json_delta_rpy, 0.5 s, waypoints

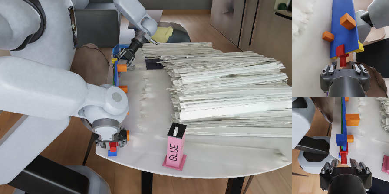R 245 -278 68, 0 55 -84, 100 1 1, 45. L 239 349 73, -62 -49 -62, -70 -1 71, 45. Camera 300 -928 604, 7 87 -48, 100 -7 1

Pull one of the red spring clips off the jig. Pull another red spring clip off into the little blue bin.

{"right": {"position": {"x": 0.0, "y": -0.3, "z": 0.2}, "rotation": {"roll": -0.1, "pitch": 0.0, "yaw": 0.0}, "grip": 0.06}, "left": {"position": {"x": 0.9, "y": 0.3, "z": -0.1}, "rotation": {"roll": 0.1, "pitch": 0.0, "yaw": 0.0}, "grip": 0.05}}
